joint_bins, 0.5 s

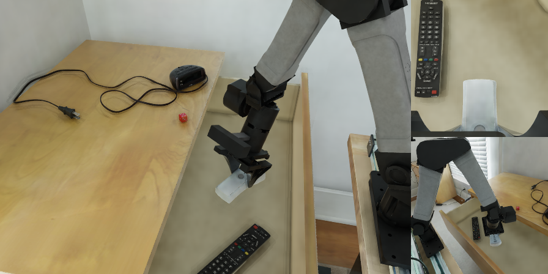R joints -33 122 53 -20 -27 -91, 281 -137 -116, 26 36 -89, 84 -53 3, 47. Camera 224 441 476, 20 -75 -63, -97 -25 0

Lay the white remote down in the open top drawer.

127 154 130 152 128 127 3
